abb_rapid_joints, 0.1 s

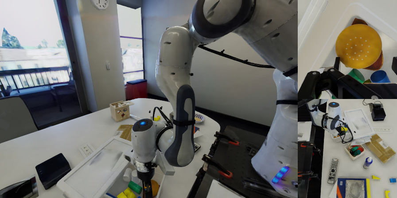R joints 24 48 4 -128 -37 174 13, 388 270 25, -1 -1 -100, -77 64 0, 84. Camera 148 523 591, 60 -71 -36, -77 -64 -2
MoveAbsJ [24.0,48.3,4.1,-127.9,-37.3,174.2,12.6], vmax, fine, tool0;
g_MoveTo 84.3;

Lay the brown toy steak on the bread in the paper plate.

MoveAbsJ [24.8,50.8,3.0,-125.8,-37.4,176.3,12.8], vmax, fine, tool0;
